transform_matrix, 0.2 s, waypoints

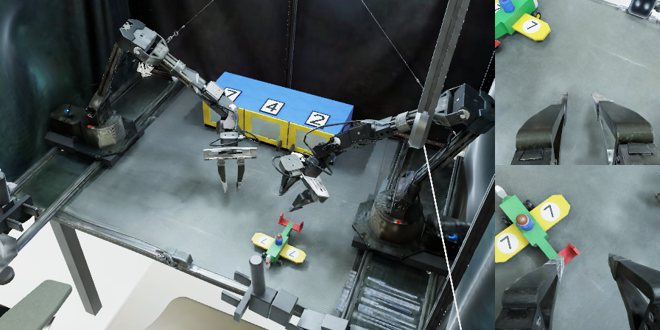R -86 -193 102, -35 47 -81, 67 73 14, 47. L -75 -24 69, -69 -35 -63, -46 89 1, 25. Camera -963 -468 1076, 67 30 -68, 41 -91 0
right matrix: -0.653 0.673 -0.346 -0.086 0.498 0.727 0.473 -0.193 0.570 0.136 -0.810 0.102; gripper: 0.047
left matrix: -0.552 -0.461 -0.695 -0.075 -0.300 0.887 -0.351 -0.024 0.778 0.015 -0.628 0.069; gripper: 0.025

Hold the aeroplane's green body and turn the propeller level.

right matrix: -0.747 0.535 -0.395 -0.100 0.411 0.839 0.357 -0.196 0.522 0.104 -0.846 0.101; gripper: 0.046
left matrix: -0.552 -0.466 -0.692 -0.073 -0.295 0.885 -0.361 -0.027 0.780 0.005 -0.625 0.073; gripper: 0.026
